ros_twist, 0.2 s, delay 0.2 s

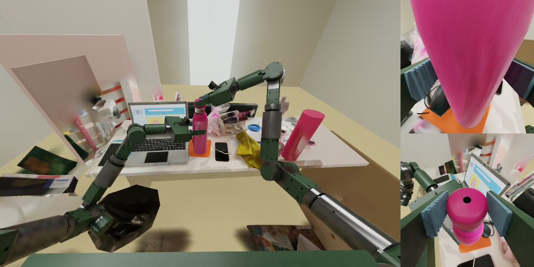R 675 -6 292, 29 82 -50, 94 -33 0, 49. L 674 -1 157, 42 -87 -25, -90 -43 0, 74. Base. Head 0 38. Camera 129 2 535, 80 -1 -60, -1 -100 1

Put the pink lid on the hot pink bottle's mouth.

right_twist: {linear: {x: -0.002, y: 0.004, z: -0.018}, angular: {x: 0.00, y: -0.01, z: 0.01}}
right_gripper: {position: 0.008}
left_twist: {linear: {x: 0.000, y: 0.000, z: 0.000}, angular: {x: 0.00, y: 0.00, z: 0.00}}
left_gripper: {position: 0.033}
cmd_vel: {linear: {x: 0.000, y: 0.000}, angular: {z: 0.00}}
head: {pan: 0.00, tilt: 0.00}
